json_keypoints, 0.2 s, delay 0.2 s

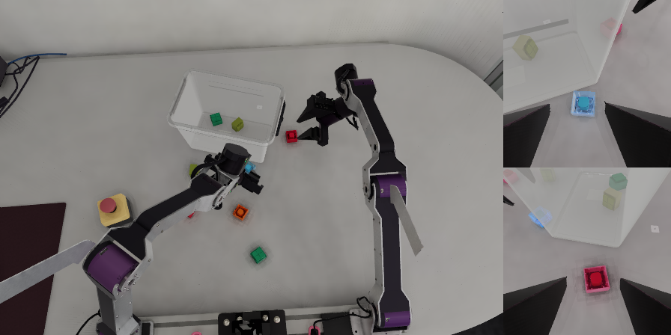R 523 -169 66, 6 64 -77, 99 -10 -1, 57. L 410 6 68, 59 -28 -76, -55 -83 -12, 57. Camera 18 -15 923, 41 0 -91, -5 -100 -2
{"right": {"points": [515.8, -245.8, 158.2, 484.7, -165.0, 66.6, 561.5, -172.9, 66.1]}, "left": {"points": [339.9, 39.7, 159.4, 389.3, -25.4, 63.5, 431.2, 38.0, 72.6]}}

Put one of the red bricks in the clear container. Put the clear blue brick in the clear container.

{"right": {"points": [515.4, -247.2, 158.4, 484.2, -166.4, 66.6, 562.1, -174.2, 66.6]}, "left": {"points": [338.3, 37.6, 158.4, 387.6, -28.6, 63.0, 430.5, 35.7, 72.2]}}
